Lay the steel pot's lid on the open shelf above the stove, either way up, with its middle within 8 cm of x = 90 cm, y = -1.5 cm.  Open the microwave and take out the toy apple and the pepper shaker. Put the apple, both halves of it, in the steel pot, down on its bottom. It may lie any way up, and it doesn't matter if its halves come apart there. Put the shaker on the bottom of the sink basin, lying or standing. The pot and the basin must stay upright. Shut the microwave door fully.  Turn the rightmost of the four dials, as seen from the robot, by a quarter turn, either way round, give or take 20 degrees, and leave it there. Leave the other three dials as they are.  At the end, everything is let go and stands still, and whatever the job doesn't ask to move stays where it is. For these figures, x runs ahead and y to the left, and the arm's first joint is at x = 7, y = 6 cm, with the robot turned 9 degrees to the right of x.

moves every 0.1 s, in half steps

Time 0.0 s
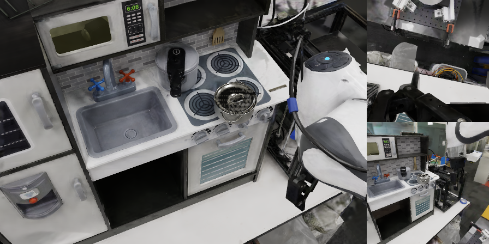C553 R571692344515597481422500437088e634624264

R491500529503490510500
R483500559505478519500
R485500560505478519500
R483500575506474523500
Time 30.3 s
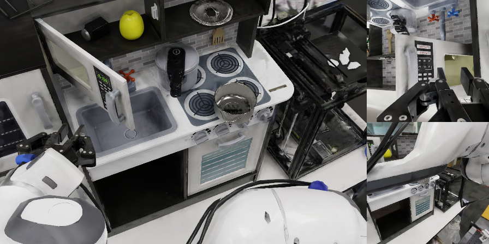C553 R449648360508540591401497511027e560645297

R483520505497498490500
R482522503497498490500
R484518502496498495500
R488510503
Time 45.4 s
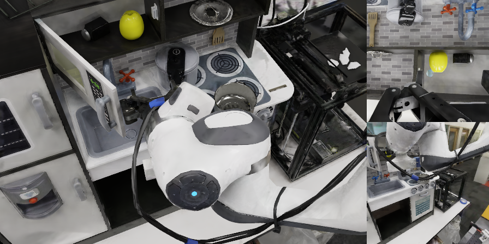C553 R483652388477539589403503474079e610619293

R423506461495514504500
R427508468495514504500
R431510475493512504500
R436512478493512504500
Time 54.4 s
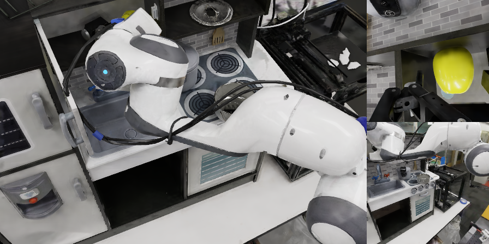C553 R469658444500546589400492504079e571645326

R479516551
R478512548
R478510548
R480510547
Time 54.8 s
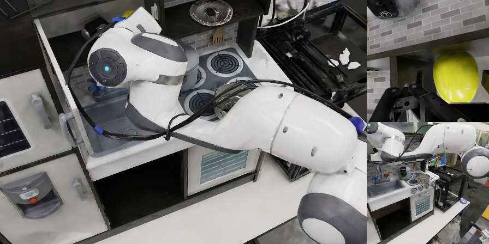C553 R469661449500546589400492505079e569648329

R480506541
R480502533
R482500526
R483498521
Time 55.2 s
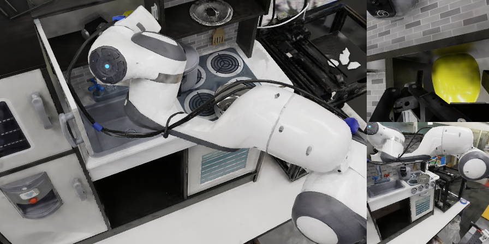C553 R469662451500546589400492505079e568651330

R483498519502496501460
R484498519502496501460
R486496518502496501460
R490488515503498503460
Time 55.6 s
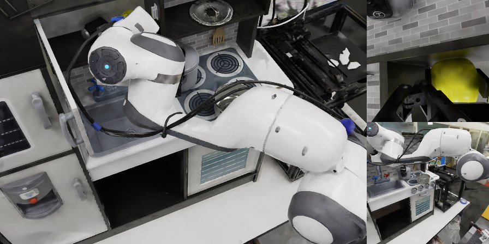C553 R467664453499546589400493503059e567653331

R494486510503498503460
R497486505501500504460
R500486500501500502460
R501486498
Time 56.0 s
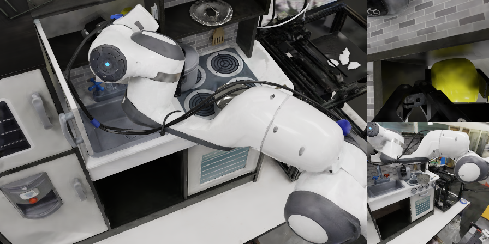C553 R466663454498546589400491502059e566655332

R501490496
R503496495
R503500495
R500492485
R499482475
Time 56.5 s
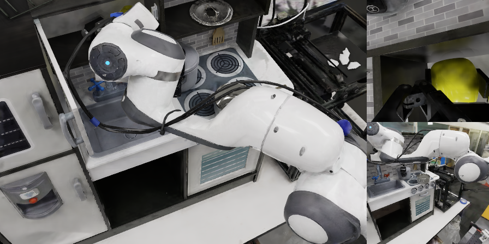C553 R466662454498545589400491502059e566654332

R503476449
R509474429
R515480436
R527482432499500498490
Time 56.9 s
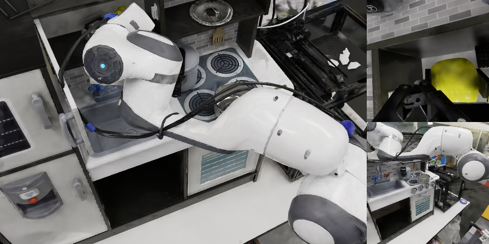C553 R463658448496545589400491500059e567651329

R534486437499498498490
R540488441499496498490
R539488446500494500490
R536490451500494500490
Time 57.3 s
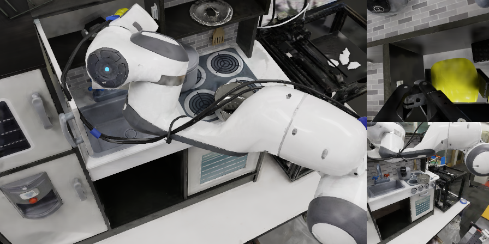C553 R465655442494546588400492498059e571645326

R534494457500494500490
R534498464500494500490
R530500467
R531502469499494502490
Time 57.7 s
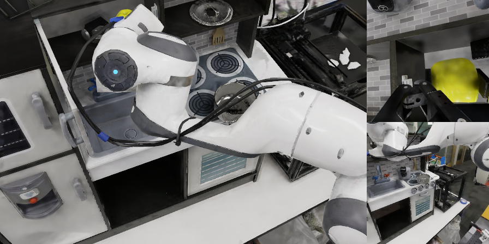C553 R467653438491546588400492494059e576639322

R529500469
R527502472
R527504476
R523506479
